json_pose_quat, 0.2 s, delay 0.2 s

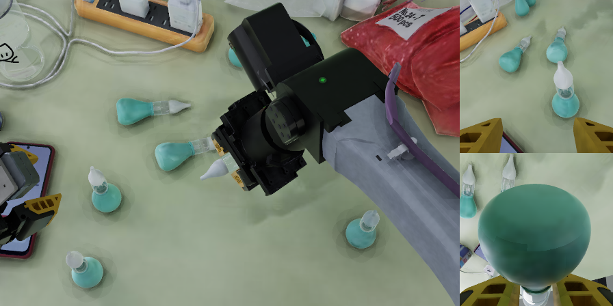R 324 -7 155, 12 38 -92, -81 -50 -31, 20. L 324 234 112, 53 -69 -49, -84 -52 -17, 50. Camera 58 10 801, 39 -2 -92, -4 -100 0
{"right": {"position": [0.324, -0.007, 0.155], "rotation": [0.199, -0.864, 0.461, 0.036], "gripper": 0.020}, "left": {"position": [0.324, 0.234, 0.112], "rotation": [0.179, 0.735, -0.454, 0.472], "gripper": 0.050}}

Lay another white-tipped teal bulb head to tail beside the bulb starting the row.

{"right": {"position": [0.342, 0.036, 0.123], "rotation": [0.263, -0.808, 0.527, 0.005], "gripper": 0.014}, "left": {"position": [0.320, 0.223, 0.090], "rotation": [0.241, 0.708, -0.443, 0.494]}}
